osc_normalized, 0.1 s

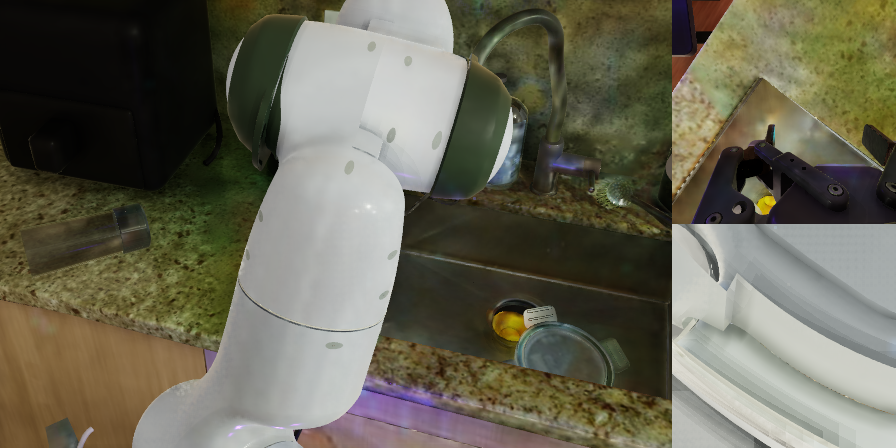R 518 -287 236, 7 13 -99, 100 -3 6, 89. Camera -399 77 1032, 74 -27 -61, -34 -94 0

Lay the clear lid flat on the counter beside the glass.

[-0.090, -0.144, -0.026, 0.011, -0.008, -0.007, -1.00]
